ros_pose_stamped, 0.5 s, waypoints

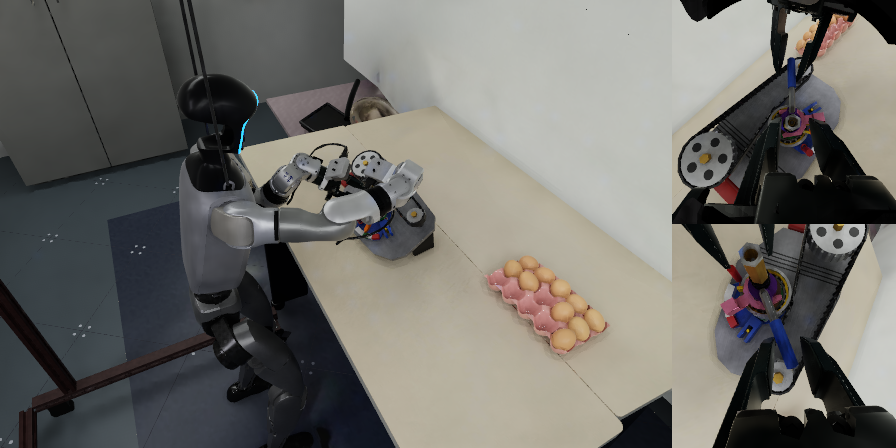R 398 -49 154, 18 55 -82, 77 44 47, 26. L 328 2 147, 79 -42 -44, -59 -71 -38, 31. Camera -68 -805 863, 28 68 -67, 93 -38 0
right_pose: {position: {x: 0.3978, y: -0.0491, z: 0.1540}, orientation: {x: -0.435, y: -0.848, z: -0.300, w: 0.049}}
right_gripper: {position: 0.0265}
left_pose: {position: {x: 0.3275, y: 0.0019, z: 0.1470}, orientation: {x: 0.758, y: -0.379, z: 0.531, w: 0.014}}
left_gripper: {position: 0.0311}

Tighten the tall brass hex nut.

right_pose: {position: {x: 0.3974, y: -0.0495, z: 0.1544}, orientation: {x: -0.438, y: -0.846, z: -0.301, w: 0.048}}
right_gripper: {position: 0.0278}
left_pose: {position: {x: 0.3327, y: 0.0041, z: 0.1420}, orientation: {x: 0.757, y: -0.377, z: 0.533, w: 0.009}}
left_gripper: {position: 0.0315}
